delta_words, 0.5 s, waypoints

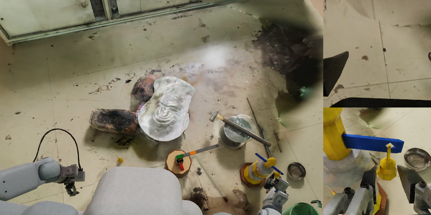R 570 1268 274, 44 55 71, 85 -1 -52, 30. L -387 1342 255, 17 98 3, 12 1 -99, 101. Camera 1476, 1 89 45, 100 -2 0

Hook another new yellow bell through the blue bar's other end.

R left 20 up 26 near 33 tipaway 0 open 1 L right 0 tipaway 0 close 1
